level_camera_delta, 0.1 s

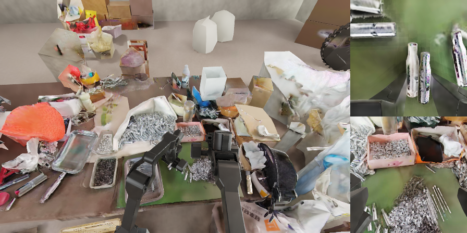R 166 607 390, 3 65 76, 100 1 -5, 86. L -14 862 431, -1 100 -2, 83 0 -56, 19. Camera 879, 1 73 69, 100 -1 0

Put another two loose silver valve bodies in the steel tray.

R500500500 L499500500500500500481
